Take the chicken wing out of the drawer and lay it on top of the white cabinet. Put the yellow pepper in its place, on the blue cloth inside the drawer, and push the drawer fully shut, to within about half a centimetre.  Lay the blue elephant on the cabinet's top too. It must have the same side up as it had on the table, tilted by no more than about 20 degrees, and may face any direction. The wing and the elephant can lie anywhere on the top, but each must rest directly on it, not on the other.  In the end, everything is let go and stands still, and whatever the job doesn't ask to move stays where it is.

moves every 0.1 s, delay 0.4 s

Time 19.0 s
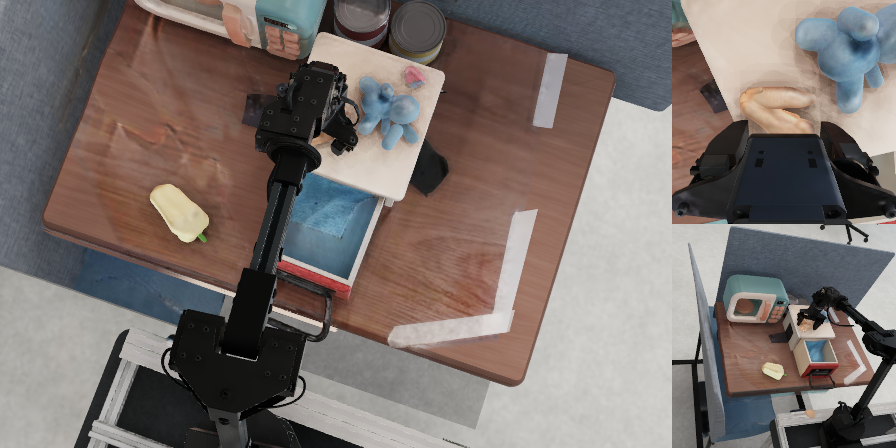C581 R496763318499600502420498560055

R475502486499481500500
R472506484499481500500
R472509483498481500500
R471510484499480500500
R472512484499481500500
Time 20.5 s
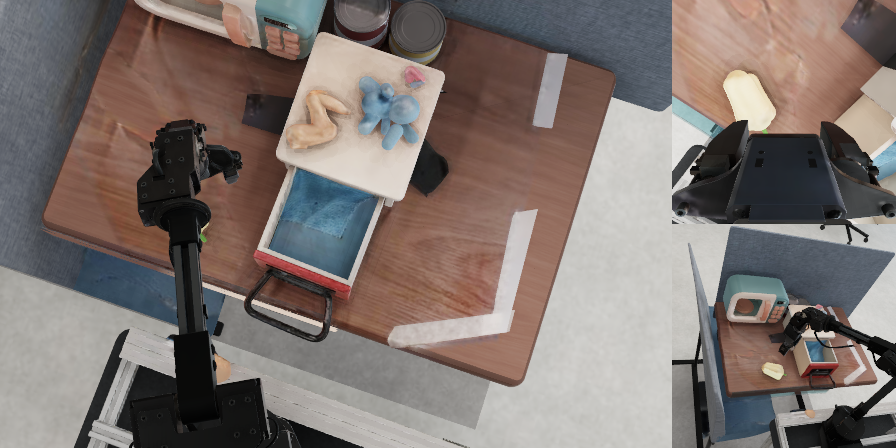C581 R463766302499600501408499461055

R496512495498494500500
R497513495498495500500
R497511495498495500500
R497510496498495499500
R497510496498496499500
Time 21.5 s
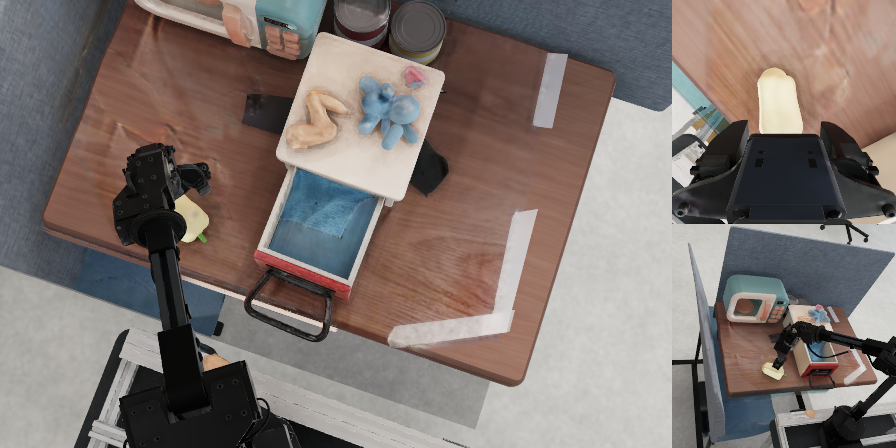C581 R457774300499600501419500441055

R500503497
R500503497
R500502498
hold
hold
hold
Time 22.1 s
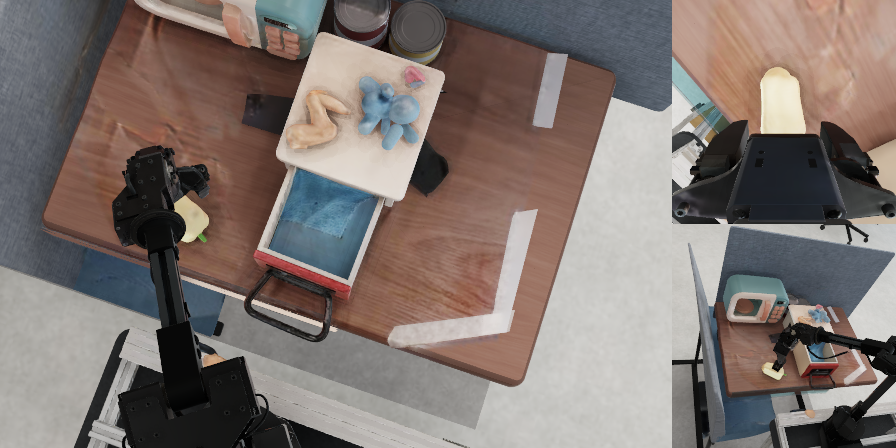C581 R457775299499600500420499439055

hold
R499510500500497500500
R498517499500496500500
R499518498500495499500
R499512498500496500500
R500509500500497500500
R500509501500497500500
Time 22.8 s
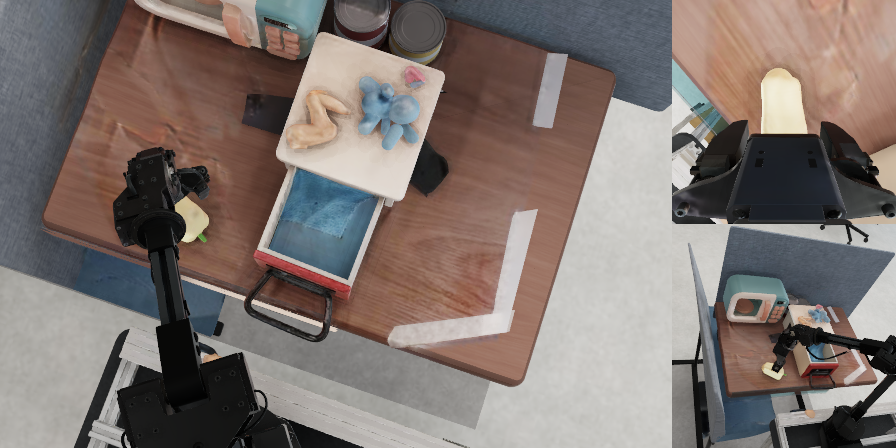C581 R457779299499600500422499438055

R501509500
R501508500500498499500
R500507501501497500500
R501508501500497500500
R501506500
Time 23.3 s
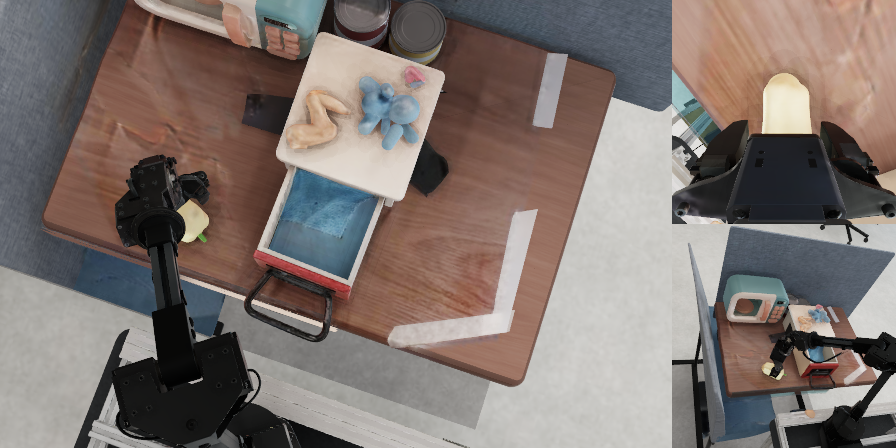C581 R456784298499600499425499434055

R501503500500499500460
R501500501501499500460
R501500501501500500460
R501500501500500500465
R500500501501499500466
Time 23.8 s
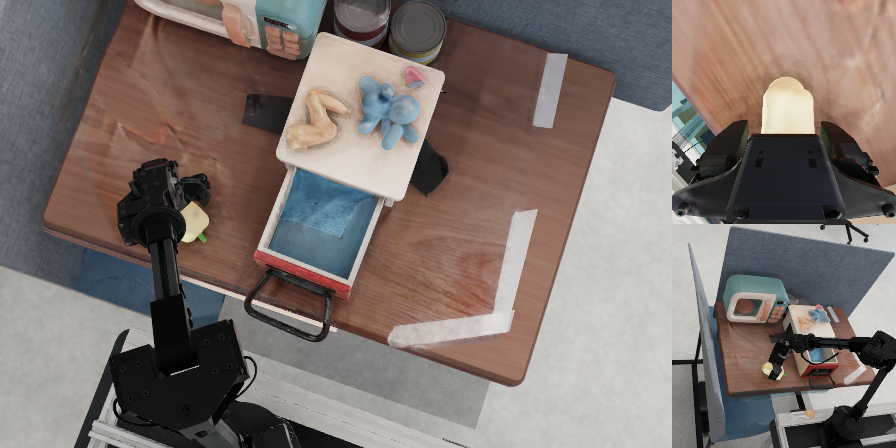C581 R456787298499600499427499432049

R500500501501500500466
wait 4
R503482503501503500490
R505464505502506500490
R516452503502506500490
R526447502503506500490
R539454499503508499490
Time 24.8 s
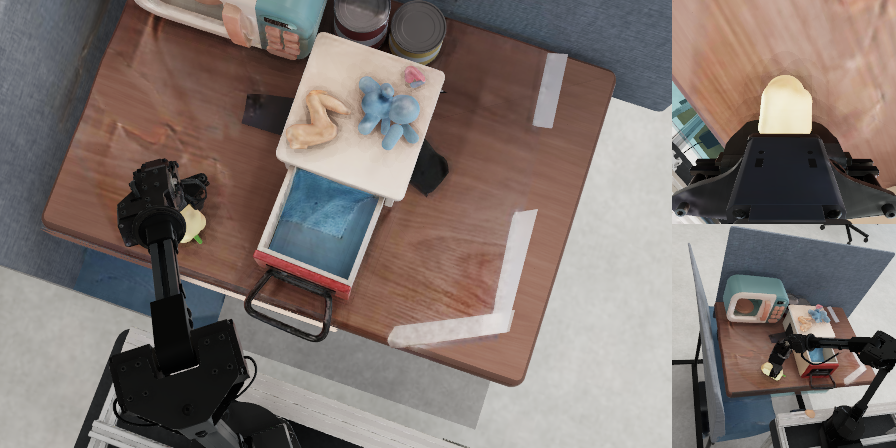C581 R456787298499600499427499431036

R545461498502508499490
R544471496501507499490
R539478498502506500490
R536482497501506500490
R522487498500505500490
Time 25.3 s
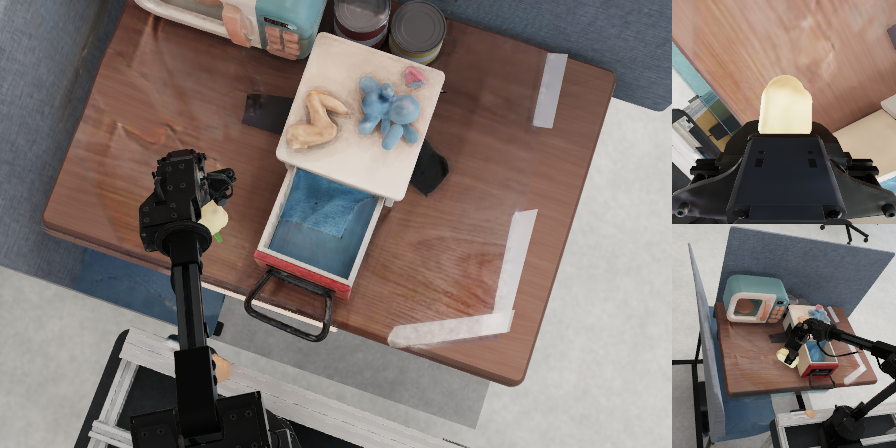C581 R467769296499600499420498440036

R523492499500504499490
R532496497500505500490
R533497497500506500490
R525510496499507500490
R519522496498507501490
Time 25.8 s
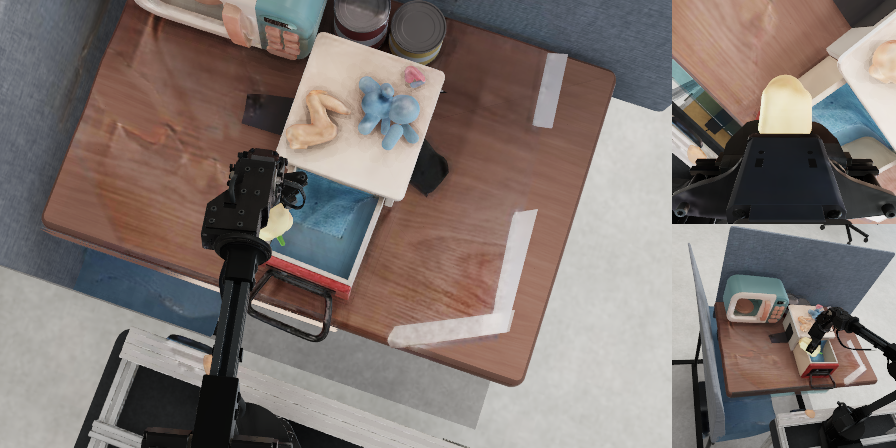C581 R483762295499600500415499448036

R513521496498505501490
R507524496498504501490
R501525499
R500525498499502501490
R500520498
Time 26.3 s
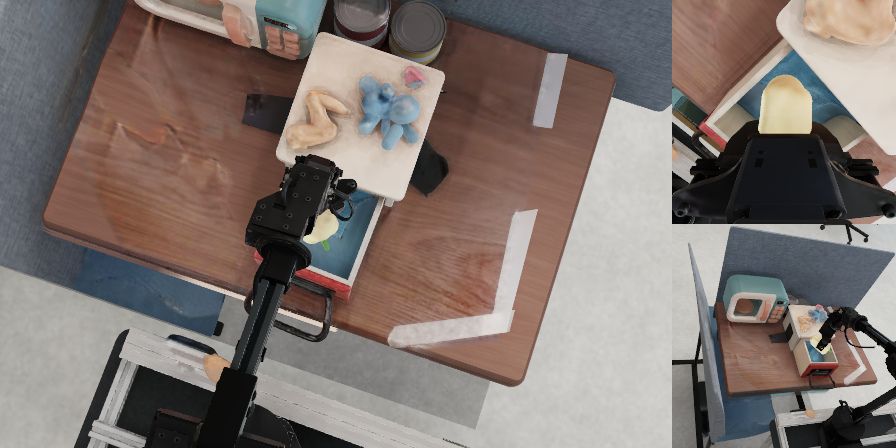C581 R497766294499600500410500457036

R500513499
R500511499
R500510499
R500509499
R500508499
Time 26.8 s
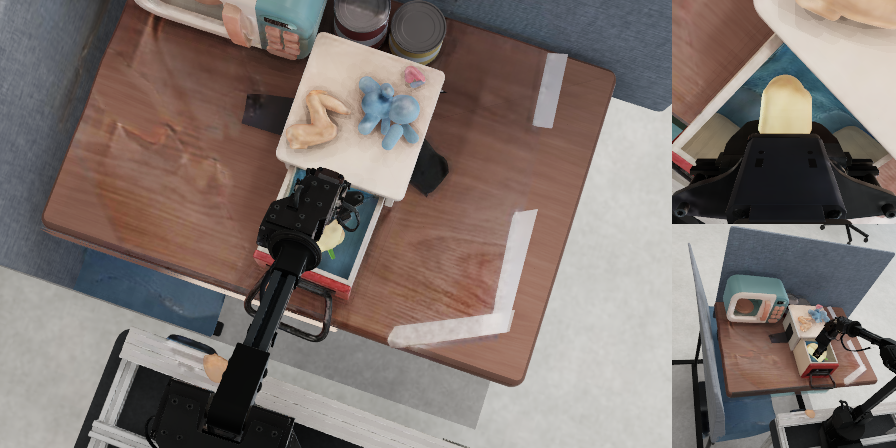C581 R497776294500600501409500458036

R500507499
R500508499
R500508499
R499505500499501501522
R499503500499501501522
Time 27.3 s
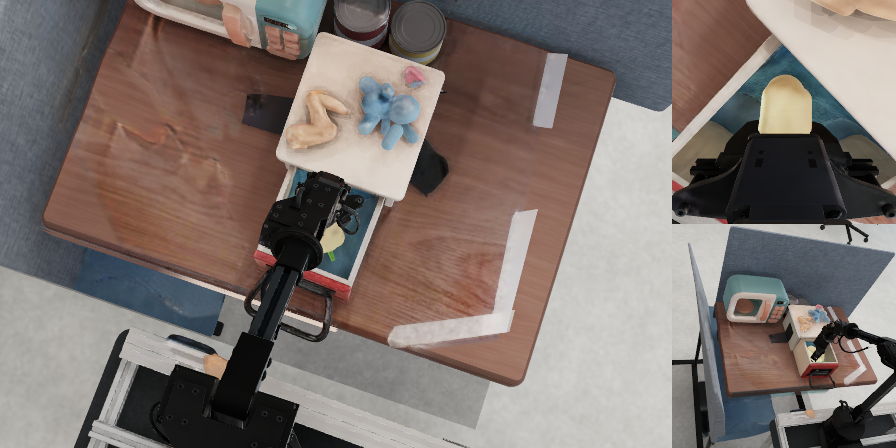C581 R497780294500600501409500458036

R499503499499500501518
hold
hold
hold
hold
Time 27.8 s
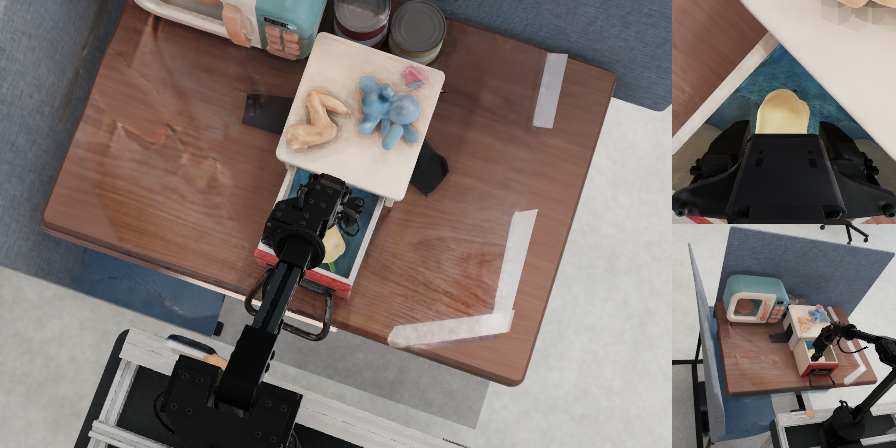C581 R497782293499600500409500459054

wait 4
R501481503501500499500
R502462505502500498500
R499453495505508499500
R496449491510516500500
R491462479508515501500
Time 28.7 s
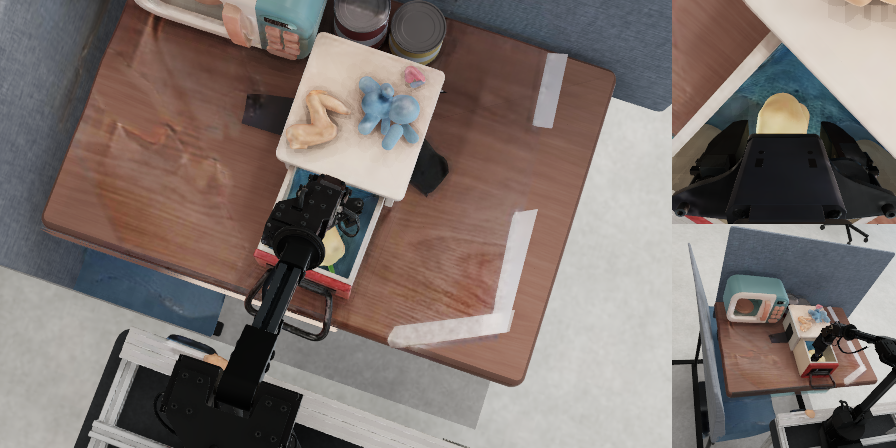C581 R497782293499600500409498459055

R490474473506513501500
R488482469505512501500
R488486468506514500500
R487489467507516500500
R490493476504510500500
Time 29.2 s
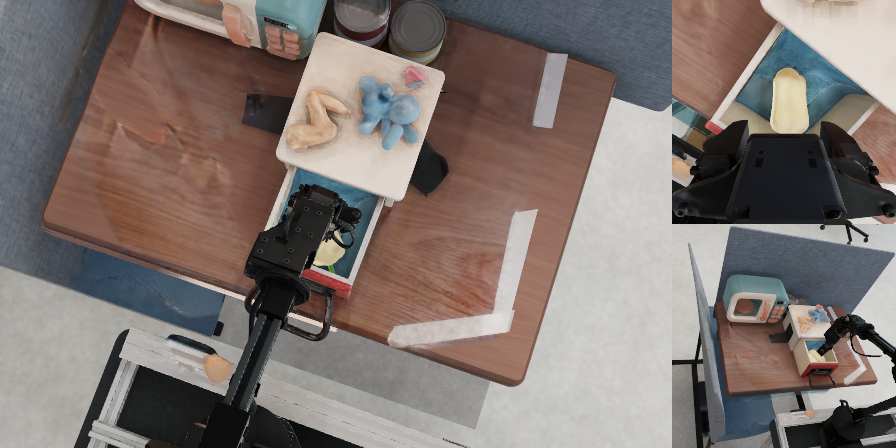C581 R494762287499599511403502476055

R494505485505510500500
R496516488507515500500
R498529493506515500500
R501533501505513500500
R501532503503511500500
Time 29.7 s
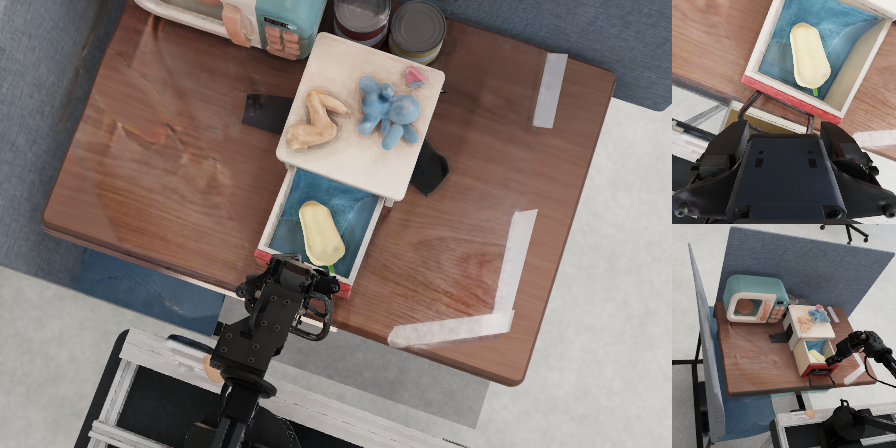C581 R490758275501598520400502498055

R502529502503513500500
R503527503505516500500
R508515513505509498500
R510503524505502497500
R513498530505500496500
